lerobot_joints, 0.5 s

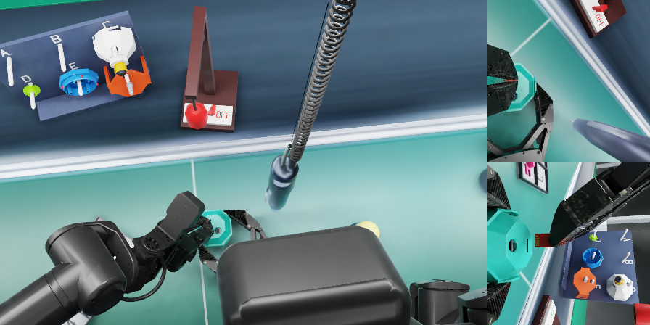R joints -10 -13 81 -48 -19 -45 -23, 289 103 43, 71 68 -18, 69 -73 0, 78. L joints -2 60 -44 -134 52 48 18, 278 107 111, 38 -42 -82, -73 -68 0, 2. Camera 69 50 1217, 29 -3 -96, -11 -99 0
{"right_j1.pos": -9.8, "right_j2.pos": -12.6, "right_j3.pos": 80.9, "right_j4.pos": -48.4, "right_j5.pos": -18.5, "right_j6.pos": -44.6, "right_j7.pos": -23.4, "right_grip.pos": 83, "left_j1.pos": -2.2, "left_j2.pos": 59.7, "left_j3.pos": -43.8, "left_j4.pos": -134.2, "left_j5.pos": 51.5, "left_j6.pos": 48.4, "left_j7.pos": 18.5, "left_grip.pos": 2}

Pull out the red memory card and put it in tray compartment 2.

{"right_j1.pos": -9.8, "right_j2.pos": -14.5, "right_j3.pos": 81.2, "right_j4.pos": -52.7, "right_j5.pos": -18.3, "right_j6.pos": -42.2, "right_j7.pos": -24.2, "right_grip.pos": 69, "left_j1.pos": -1.2, "left_j2.pos": 62.8, "left_j3.pos": -43.2, "left_j4.pos": -133.3, "left_j5.pos": 51.2, "left_j6.pos": 44.4, "left_j7.pos": 14.8, "left_grip.pos": 0}
